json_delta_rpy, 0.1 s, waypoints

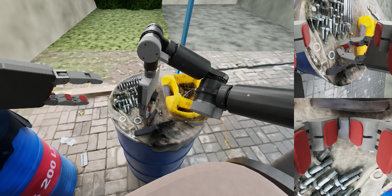R 458 -195 9, 5 5 -100, -67 74 1, 18. L 516 22 217, 30 -74 -61, -11 -66 74, 106. Base. Head -24 47. Camera 72 -33 572, 63 -27 -72, -41 -91 -1

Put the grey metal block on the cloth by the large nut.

{"right": {"position": {"x": -0.6, "y": 0.1, "z": -2.5}, "rotation": {"roll": 0.1, "pitch": 0.0, "yaw": -0.1}, "grip": 0.16}, "left": {"position": {"x": -0.1, "y": -0.2, "z": 0.0}, "rotation": {"roll": -0.3, "pitch": 0.2, "yaw": 0.0}}, "head": {"pan": 0.3, "tilt": 0.0}}
